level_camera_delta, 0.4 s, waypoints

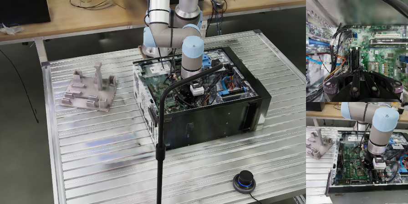R 152 986 1071, 2 100 1, -96 2 -28, 4. Camera 1030, 0 67 75, 100 -1 0

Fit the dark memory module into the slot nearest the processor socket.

R501497501500499500496
